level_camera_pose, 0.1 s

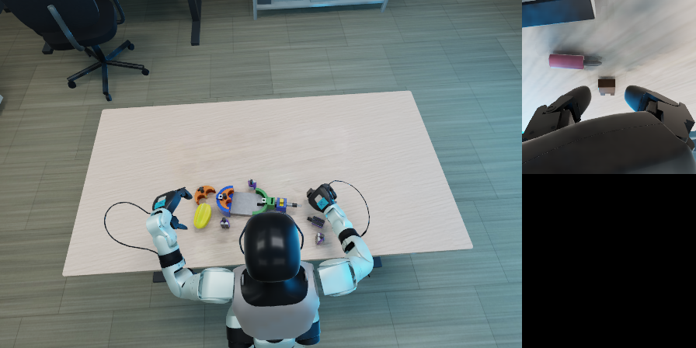R 220 1074 472, 34 79 51, -83 0 56, 36, tips -12 59 127, -12 103 125, -47 42 56. L -261 931 361, 49 87 -1, 3 0 100, 90, tips 18 27 125, 20 132 131, 46 40 54. Camera 1105, -2 88 47, 100 2 0
R555768368534579551417500556036t500500500i500500500m500500500 L435733340549587499503500600090t500500500i500500500m500500500

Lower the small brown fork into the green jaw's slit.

R556768368534579551418499557042 L435733340549587499503500600094t500501500i500499500
